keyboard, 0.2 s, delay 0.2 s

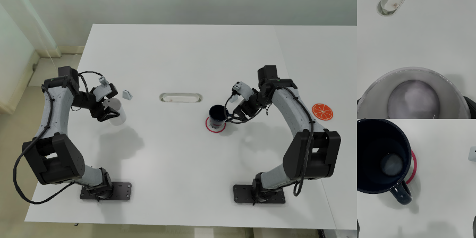R 259 750 479, -32 91 27, 65 1 76, 98. L -265 700 459, 57 77 28, 47 -2 -88, 80. Camera 899, 0 87 50, 100 0 0

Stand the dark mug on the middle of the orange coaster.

R> a7 r1 s1 q1 L> x7
